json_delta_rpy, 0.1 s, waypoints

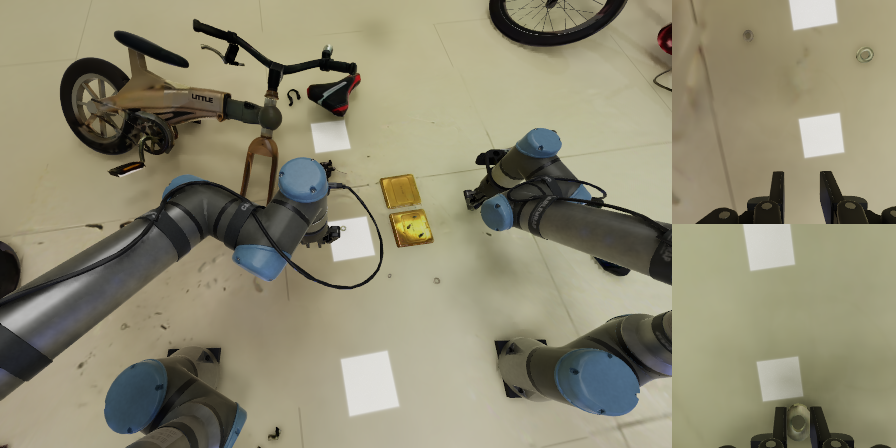R 478 -397 26, -1 0 -100, 2 -100 0, 18. L 319 118 150, 0 0 -100, 0 -100 0, 26. Camera 108 74 817, 37 -2 -93, -2 -100 1

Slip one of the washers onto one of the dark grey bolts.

{"right": {"position": {"x": -19.4, "y": 39.4, "z": 25.7}, "rotation": {"roll": 0.2, "pitch": -6.3, "yaw": 31.8}, "grip": 0.09}, "left": {"position": {"x": 0.0, "y": 0.0, "z": -0.1}, "rotation": {"roll": 0.2, "pitch": -0.2, "yaw": 0.0}, "grip": 0.29}}
